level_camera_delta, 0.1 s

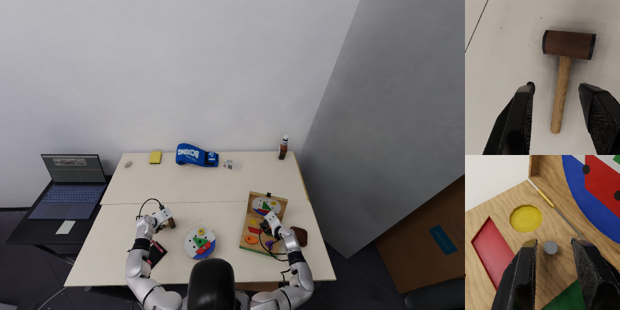R 154 963 438, -52 58 62, 77 0 64, 28. L -351 954 435, 10 90 43, 58 30 -76, 35. Camera 1023, 0 73 69, 100 0 0

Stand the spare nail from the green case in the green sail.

R498505498499499500499 L500500500500500500501
